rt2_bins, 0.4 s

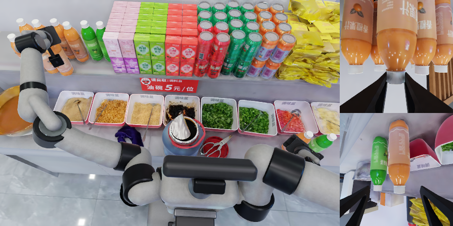R 222 -502 200, 54 -55 -64, 71 70 0, 88. L 554 605 472, 72 44 -54, -52 85 0, 28. Camera -102 73 1042, 49 2 -87, 4 -100 0

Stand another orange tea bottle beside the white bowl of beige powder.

0 128 129 127 129 129 129 0 44 117 130 126 128 138 255
